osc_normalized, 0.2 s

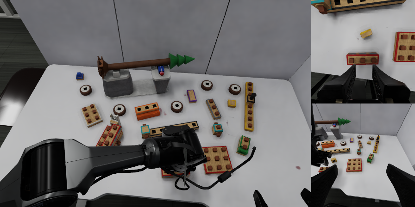R 118 -274 240, 90 13 -42, 13 -99 -2, 100. L 208 -59 92, 13 0 -99, 19 -98 2, 34. Camera 13 -10 697, 57 6 -82, 11 -99 0

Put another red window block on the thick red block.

[0.000, 0.000, 0.000, 0.000, 0.000, 0.000, -1.00, -0.004, 0.001, -0.011, 0.000, 0.000, 0.000, 0.35]
